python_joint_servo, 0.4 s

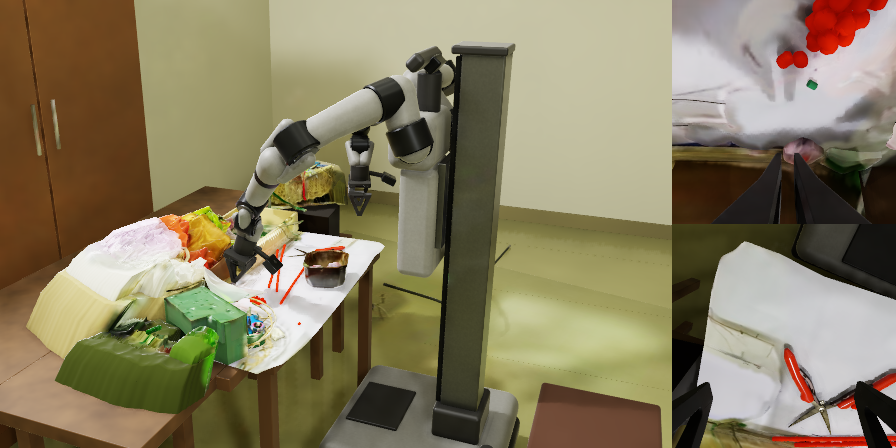R joints -51 87 -68 -131 -79 -59 -31, 249 -250 137, 0 0 -100, -36 93 0, 89. L joints -67 43 -94 -87 -62 -18 -32, 444 175 49, 33 -1 -94, -2 100 -2, 8. Camera -436 1681 831, 34 -87 -34, -93 -37 0
right.servo_j([-0.884, 1.510, -1.184, -2.294, -1.381, -1.031, -0.541])
right.gripper.move(0.089)
left.servo_j([-1.165, 0.753, -1.639, -1.517, -1.087, -0.308, -0.561])
left.gripper.move(0.008)

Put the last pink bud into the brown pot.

right.gripper.move(0.090)
left.servo_j([-1.167, 0.754, -1.638, -1.516, -1.084, -0.307, -0.563])
left.gripper.move(0.012)
